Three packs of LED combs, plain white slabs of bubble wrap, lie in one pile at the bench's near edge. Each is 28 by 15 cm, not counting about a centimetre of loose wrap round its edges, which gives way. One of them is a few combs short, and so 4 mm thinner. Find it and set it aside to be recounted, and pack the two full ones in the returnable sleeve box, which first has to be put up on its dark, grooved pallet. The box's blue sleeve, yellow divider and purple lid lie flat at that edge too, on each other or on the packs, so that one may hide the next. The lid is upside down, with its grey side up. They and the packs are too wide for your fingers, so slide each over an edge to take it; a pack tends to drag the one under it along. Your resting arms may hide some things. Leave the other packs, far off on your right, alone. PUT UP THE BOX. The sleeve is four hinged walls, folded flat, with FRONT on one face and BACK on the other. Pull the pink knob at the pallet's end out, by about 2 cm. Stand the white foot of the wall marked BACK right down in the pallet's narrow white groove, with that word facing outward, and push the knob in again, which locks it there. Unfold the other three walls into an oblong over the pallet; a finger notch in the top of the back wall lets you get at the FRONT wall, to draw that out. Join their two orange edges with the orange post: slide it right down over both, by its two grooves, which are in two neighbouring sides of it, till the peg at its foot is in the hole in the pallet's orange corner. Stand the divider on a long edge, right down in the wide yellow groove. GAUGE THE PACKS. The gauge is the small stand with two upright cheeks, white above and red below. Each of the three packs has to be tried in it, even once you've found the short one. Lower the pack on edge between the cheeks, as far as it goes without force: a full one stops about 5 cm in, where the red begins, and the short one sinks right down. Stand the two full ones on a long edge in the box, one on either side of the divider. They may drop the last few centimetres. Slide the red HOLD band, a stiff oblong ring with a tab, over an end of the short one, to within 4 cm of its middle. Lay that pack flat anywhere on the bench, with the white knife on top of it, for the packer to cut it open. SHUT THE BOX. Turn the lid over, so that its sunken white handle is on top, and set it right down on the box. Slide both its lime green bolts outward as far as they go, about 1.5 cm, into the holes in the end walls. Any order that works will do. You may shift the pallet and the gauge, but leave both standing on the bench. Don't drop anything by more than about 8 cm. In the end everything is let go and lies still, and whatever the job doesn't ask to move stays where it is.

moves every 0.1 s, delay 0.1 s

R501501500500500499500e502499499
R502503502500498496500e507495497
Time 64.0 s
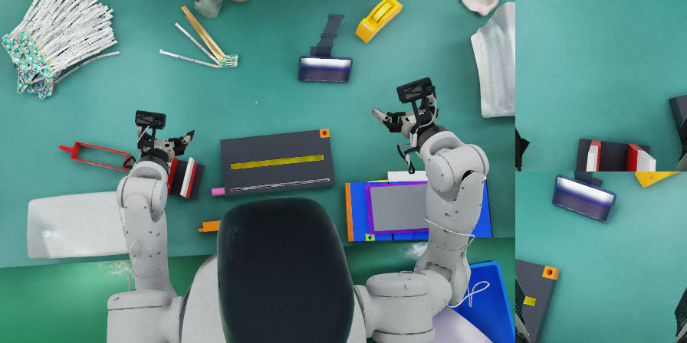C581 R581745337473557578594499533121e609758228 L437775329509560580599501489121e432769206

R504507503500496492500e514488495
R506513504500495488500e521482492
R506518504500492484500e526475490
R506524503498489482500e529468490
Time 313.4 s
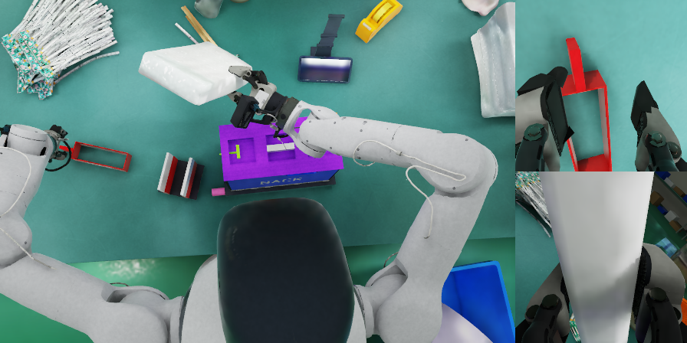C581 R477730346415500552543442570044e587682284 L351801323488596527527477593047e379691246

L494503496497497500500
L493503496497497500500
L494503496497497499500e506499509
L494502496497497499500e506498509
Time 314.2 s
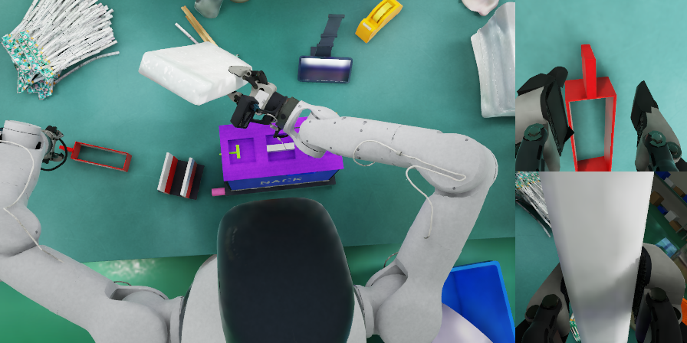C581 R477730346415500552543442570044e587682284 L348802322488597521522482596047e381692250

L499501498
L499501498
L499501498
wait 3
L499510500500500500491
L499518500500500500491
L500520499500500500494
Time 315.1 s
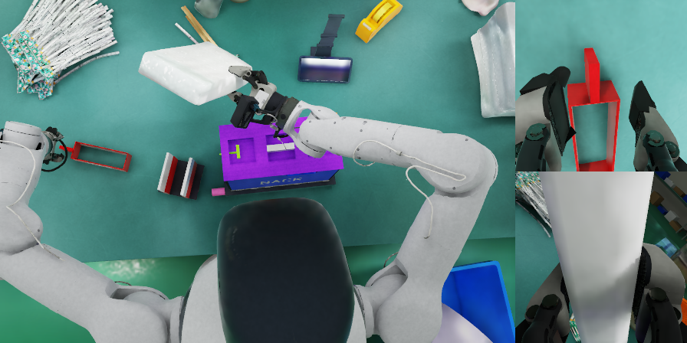C581 R477730346415500552543442570044e587682284 L347805321488597521522482596041e382693251

L500516500
L500510501
L501508501
L501507502e507502509
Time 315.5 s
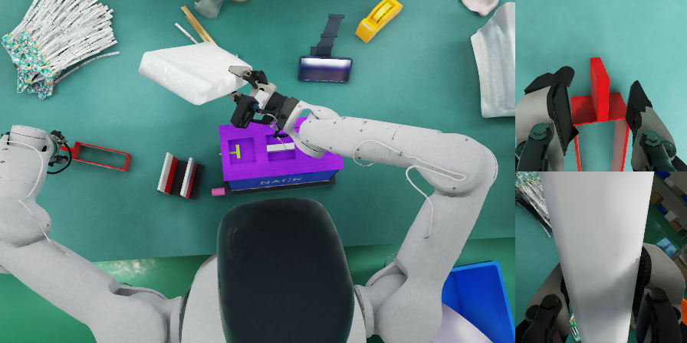C581 R477730346415500552543442570044e587682284 L347811321488597521522482596038e383697254

L500508501e508502510
L498507500
L499507500
L500505500
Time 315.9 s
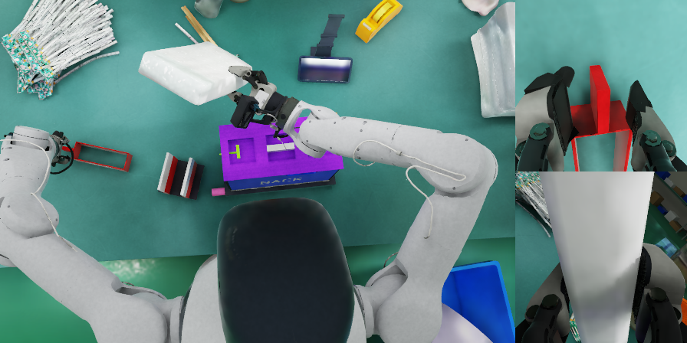C581 R477730346415500552543442570044e587682284 L347814321487597521522482596038e385698256

L501503501500500500462
L501502502501500500462
L502501502501500500476
L501501501500500500489e504498505
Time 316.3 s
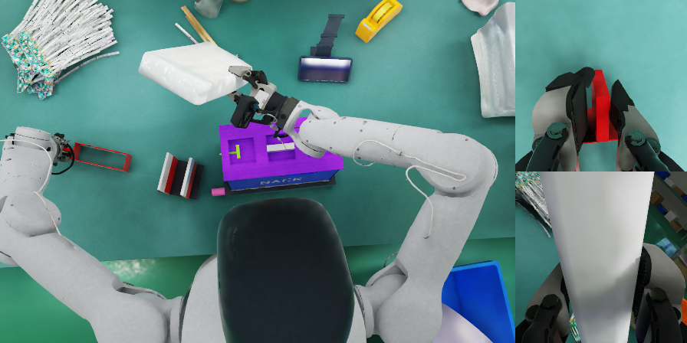C581 R477730346415500552543442569044e587682284 L347815321487597521521482596011e386699257

L502501500500500500490e504498505
L502501500500501500490
L502501500
L502501500
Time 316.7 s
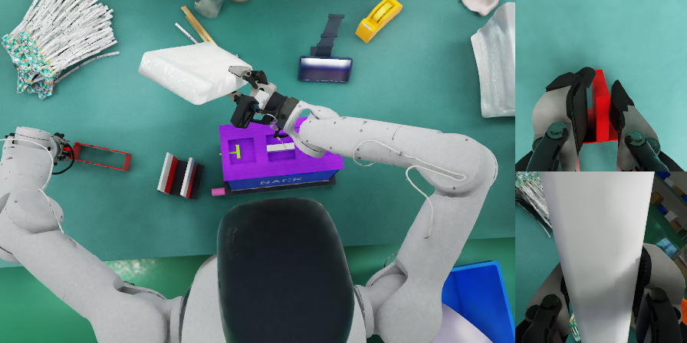C581 R477730346415500552543442569044e587682284 L347815321487597521521482596011e386698257

L502501500
L502501500
L502501500
L502501500
L502501500
L502501500
L502501500
L502501500
L502501500
L502501500
L502501500
L504478501
L507454502501500499490
L516442511505501497491
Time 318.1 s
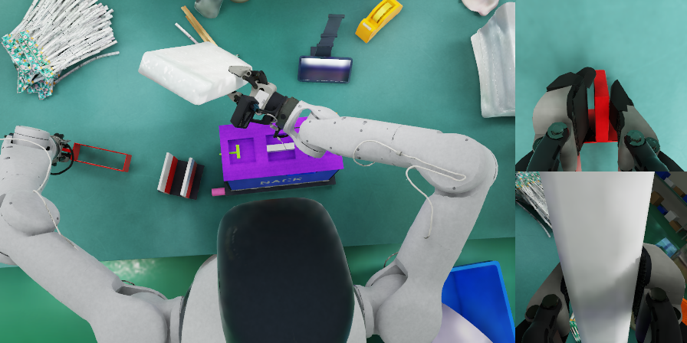C581 R477730346415500552543442569044e587682284 L348807321487597520522483596010e385693255

L525444515506503496491
L530446514506504495491
L531446513507504495491
L531446511508503496491
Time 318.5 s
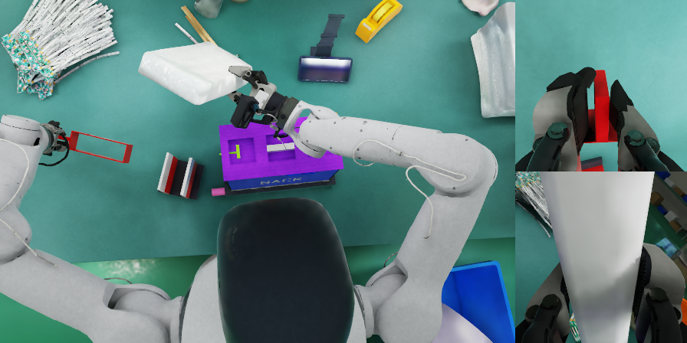C581 R477730346415500552543442569044e587682284 L359786326494596528525475594010e382679245

L532446511508503496491
L532445510508504496491
L531446509508504496491
L532445507509504496491
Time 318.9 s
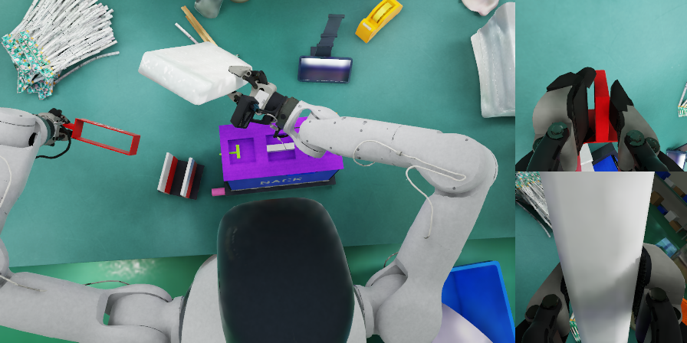C581 R477730346415500552543442569044e587682284 L371765329500593537527465590010e380671234

L532445506509504496491
L532445504509504496491
L531445504509503496491
L532445502510503496491e505483478
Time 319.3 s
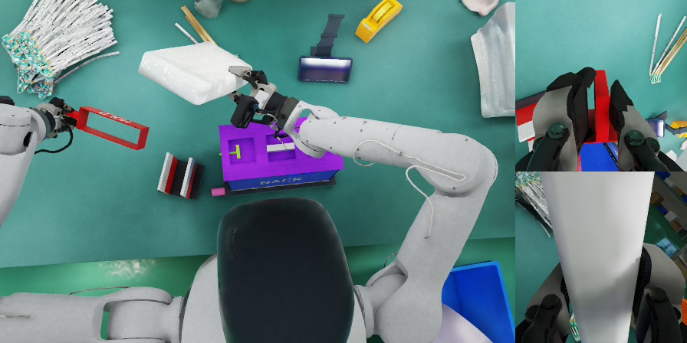C581 R477730346415500552543442569044e587682284 L383744331506588547529454584010e379666224

L532445501510504496491e508479479
L530446499509504498491
L531446499510503497491
L533446498510503497491
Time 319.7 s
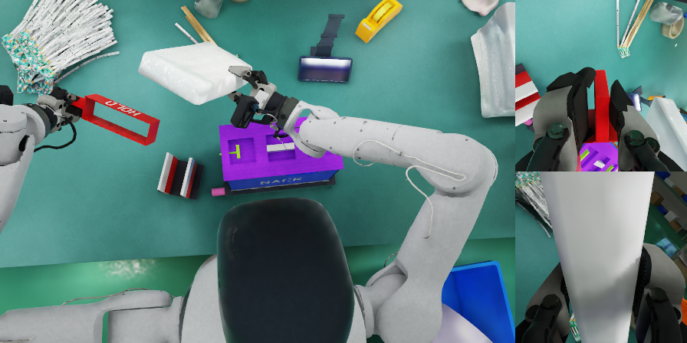C581 R477730346415500552543442569044e587682284 L395723331512581557530442576010e382659216

L533446497511504497491e512480480
L534445498512504498491e516477480
L531448496511503500491
L534449499513503499491
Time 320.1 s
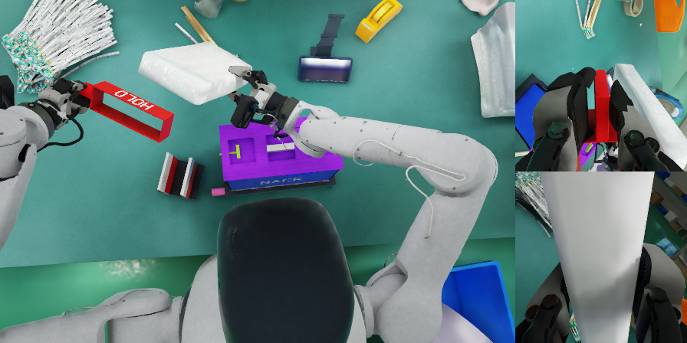C581 R477730346415500552543442569044e587682284 L407705331517572567531432566010e385655209

L537448500514503499491
L540451503514502500491e513485490
L542453507515501500491e516482495
L525474504509501501491
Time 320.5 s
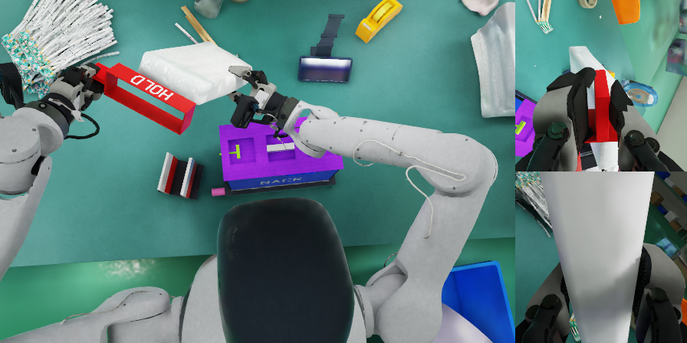C581 R477730346415500552543442569044e587682284 L423682334519556581532419549010e389651205

L509493500
hold
hold
hold
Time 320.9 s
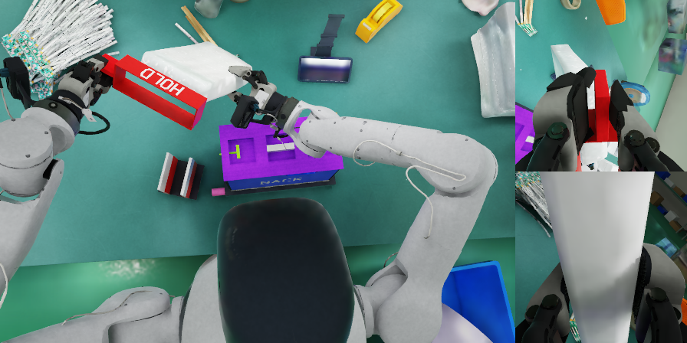C581 R477730346415500552543442569044e587682284 L426680334519554582533418547010e390649205

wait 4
L502504503
L503509506501500499491
L504513507501500499491
L504514507501500499491
L504514507501500499491
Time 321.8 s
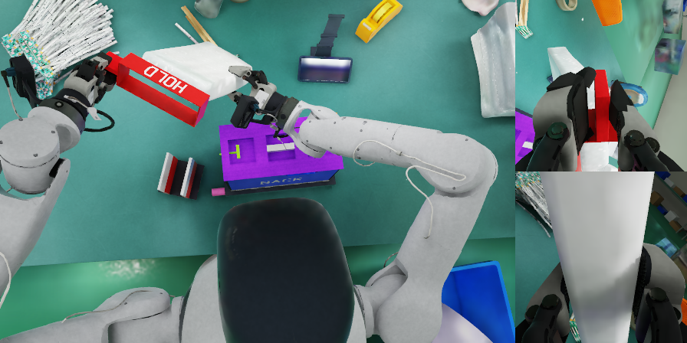C581 R477730346415500552543442569044e587682284 L427683336520552583532416545010e390649206

L505514507501500499491
L502508506
L500503505
L498498507
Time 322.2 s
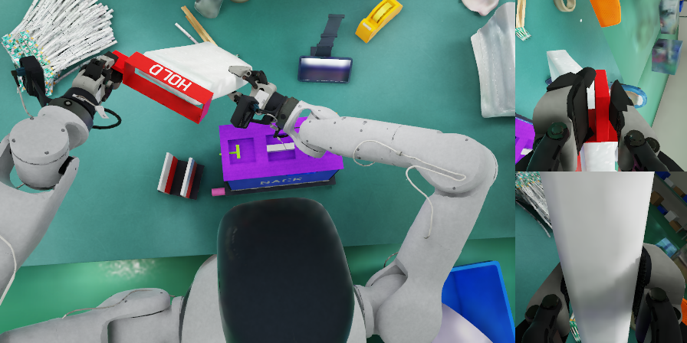C581 R477730346415500552543442569044e587682284 L427687339520551584531416544010e389650209

L497498507
L499501507499502498491
L502504506498503497491
L501506506498502497491
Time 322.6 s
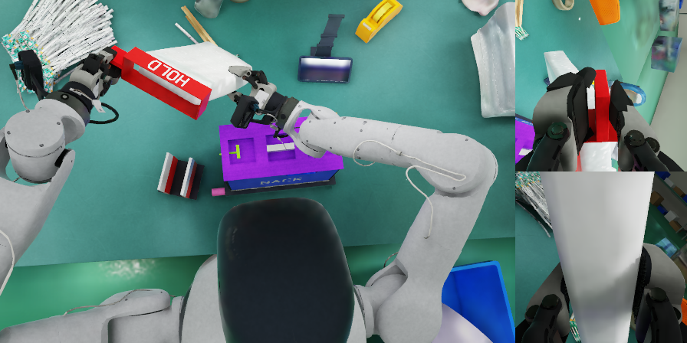C581 R477730346415500552543442569044e587682284 L427687341523551583530415544010e389650212

L502506506498502497491
L502507507498503496491
L502506507498503496491
L502505506493501502491
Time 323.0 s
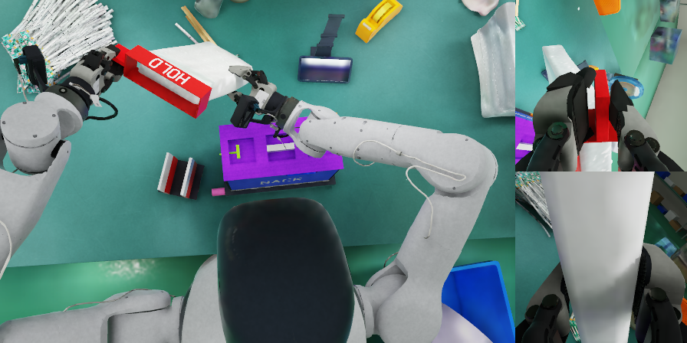C581 R477730346415500552543442569044e587682284 L428690344529552580528415545010e390649216

L503503505488501507491
L504499505488501509491
L503499506488500509491
L504500505487500509491
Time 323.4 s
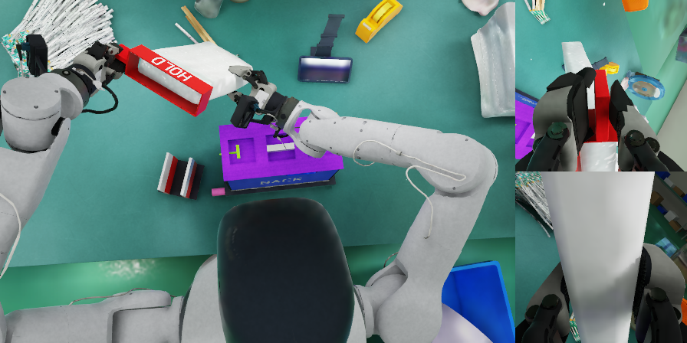C581 R477730346415500552543442569044e587682284 L429692345523569569536428559010e397644222

L504500506487500509491
L503503506493500505491
L504505505e516492506
L503506502e513492501
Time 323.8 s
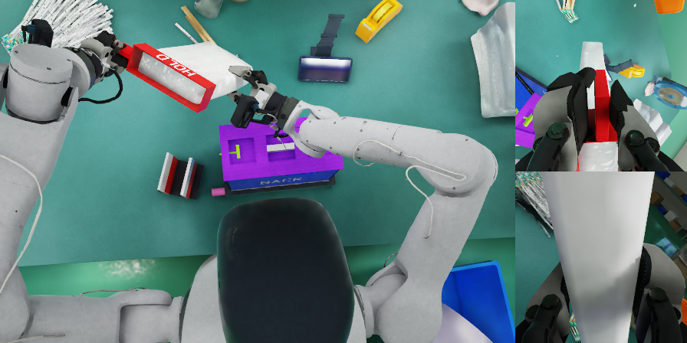C581 R477730346415500552543442569043e587682284 L430693347518577561541438567010e405639228

L502506501
L502506501
L502507501
L501505500
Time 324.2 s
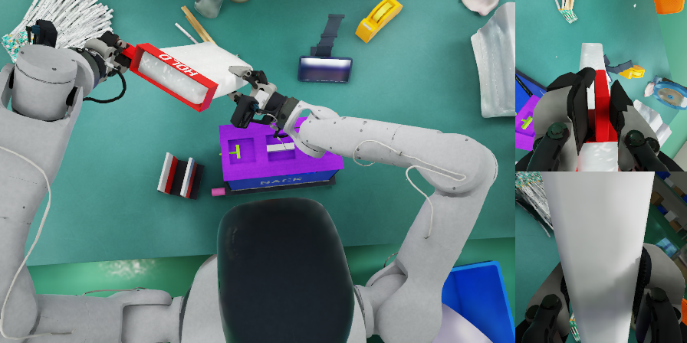C581 R477730346415500552543442569043e587682284 L430694347518577561541438567010e408638229

L501503500e506497501
Le506497500
hold
hold
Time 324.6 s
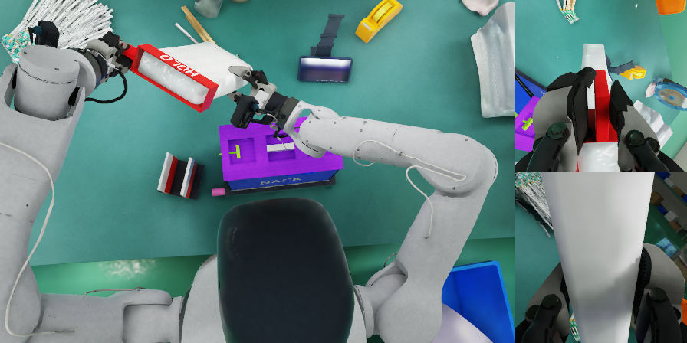C581 R477730346415500552543442569043e587682284 L430695347517578561541438567010e409637230

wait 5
L503507504499501499491
L505513508498502497491
L506518510497503497491
L506518510497503497491
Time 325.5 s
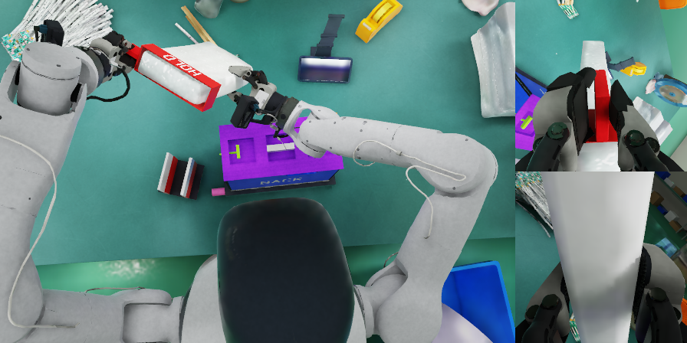C581 R477730346415500552543442569043e587682284 L432698349521578559541438567010e409638232

L507519510498502496491
L507519510498502497491
L507520511498502498491
L508521512
